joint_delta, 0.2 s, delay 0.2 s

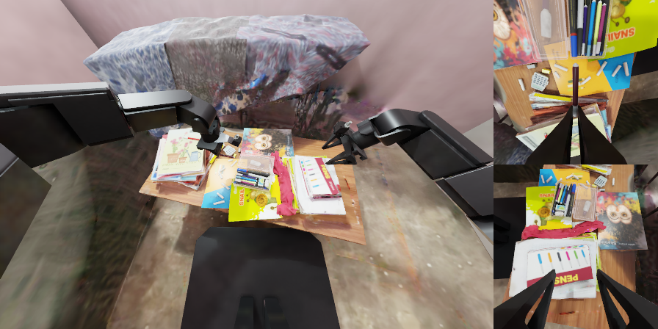R joints -30 46 30 -84 -61 71 64, 497 -239 167, 3 58 -81, 100 -6 0, 63. L joints 72 -36 -95 85 58 -49 -65, 528 160 140, -2 -1 -100, -97 23 2, 7. Torso joints 200. Base. Camera 217 23 572, 51 4 -86, 2 -100 -4

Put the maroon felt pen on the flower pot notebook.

R500500500500500500500499 L516468532332329308687496 B500500500
